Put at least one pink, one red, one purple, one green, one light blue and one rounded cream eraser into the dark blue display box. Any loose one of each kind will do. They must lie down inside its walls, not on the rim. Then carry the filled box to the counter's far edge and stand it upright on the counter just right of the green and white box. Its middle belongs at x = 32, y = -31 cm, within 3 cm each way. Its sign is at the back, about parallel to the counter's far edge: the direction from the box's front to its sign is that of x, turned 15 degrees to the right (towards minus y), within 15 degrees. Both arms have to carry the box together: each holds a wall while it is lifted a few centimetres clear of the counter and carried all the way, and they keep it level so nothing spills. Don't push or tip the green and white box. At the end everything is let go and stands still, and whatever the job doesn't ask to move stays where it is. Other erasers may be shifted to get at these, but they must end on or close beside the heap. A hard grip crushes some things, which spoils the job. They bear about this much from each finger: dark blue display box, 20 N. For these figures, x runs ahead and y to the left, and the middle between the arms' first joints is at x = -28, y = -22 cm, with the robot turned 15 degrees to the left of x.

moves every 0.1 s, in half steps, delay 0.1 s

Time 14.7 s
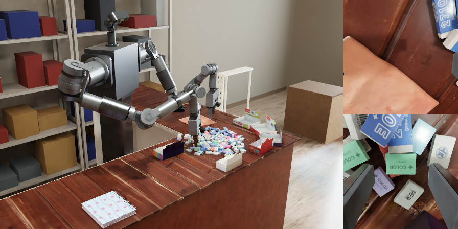C520 R533704695510599498481500402039e468652648 L562696785499600498466498406080e512675811

R498512501
R500510500
R500510500
R500510500e491510510
R500510500e491510510
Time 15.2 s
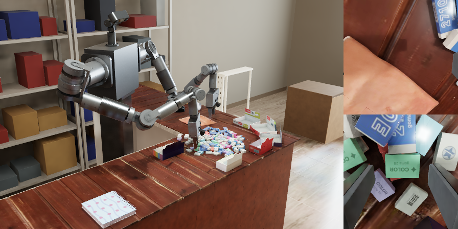C520 R533707695510599498481500402039e466653649 L562696785499600498466498406080e512675811

R497510503
R498510501
R498510501
R500510500
R500510500
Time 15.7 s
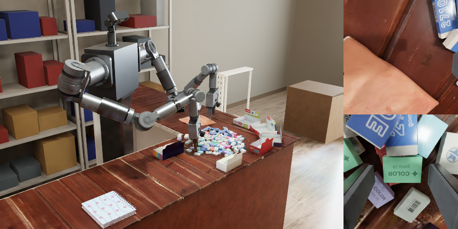C520 R533709696510599498481500402039e465655650 L562696785499600498466498406080e512675811

R499506498500502500484
R499502498500502500484
R500500500500500500493
hold
hold
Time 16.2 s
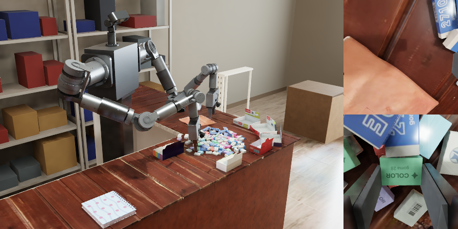C520 R533710696510599498481500402027e465655650 L562696785499600498466498406080e512675811

hold
R500490500500500500507
R500478500
R498462505500504500500
R492450507499510498500
R481446517499520498500
R473448525499528498500
R470448530501530497500
